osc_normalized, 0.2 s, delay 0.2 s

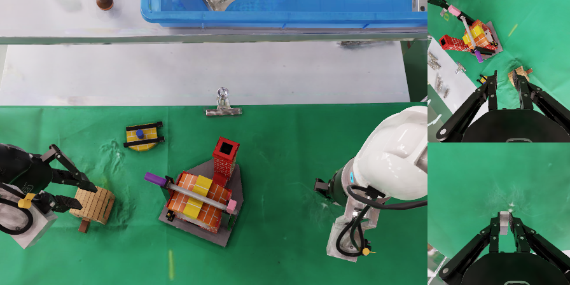R 439 -220 49, 10 -10 -99, 23 97 -8, 18. L 402 216 199, 2 -44 -90, -68 65 -34, 31. Camera 249 10 891, 33 1 -94, 2 -100 0

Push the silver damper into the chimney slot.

[0.028, 0.169, 0.050, 0.028, 0.001, 0.504, 0.95, 0.000, 0.000, 0.000, 0.000, 0.000, 0.000, 0.35]
